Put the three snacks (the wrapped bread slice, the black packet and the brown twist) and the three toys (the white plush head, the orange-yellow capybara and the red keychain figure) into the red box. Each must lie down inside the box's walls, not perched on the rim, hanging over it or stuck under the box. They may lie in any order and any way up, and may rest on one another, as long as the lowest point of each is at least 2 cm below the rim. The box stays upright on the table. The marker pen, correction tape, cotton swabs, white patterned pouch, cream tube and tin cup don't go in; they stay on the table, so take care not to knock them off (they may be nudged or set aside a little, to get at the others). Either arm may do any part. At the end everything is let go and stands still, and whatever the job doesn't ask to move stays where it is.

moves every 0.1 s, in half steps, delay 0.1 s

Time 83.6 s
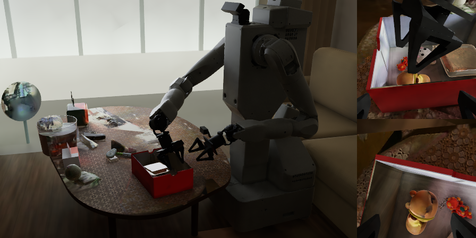C520 R501694634541587473424516437071e508640752 L518688644414539468465499594089e665674704

R490410554
R492448539
R490484517
R496502502
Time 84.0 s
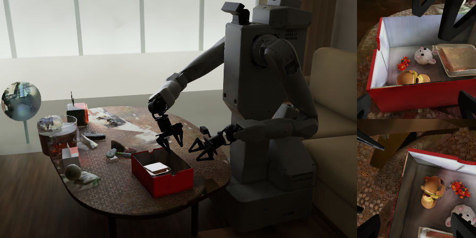C520 R498679642540587473424516437071e502637761 L518688644414539468465499594089e665674704

R507504499
R504504500
hold
hold
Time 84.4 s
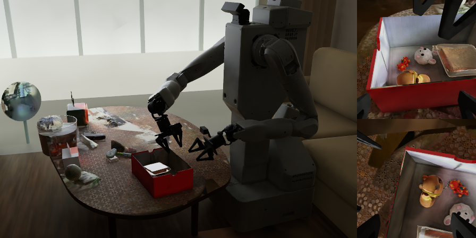C520 R498680642540588473424516437071e502636761 L518688644414539468465499594089e665674704

hold
hold
hold
hold
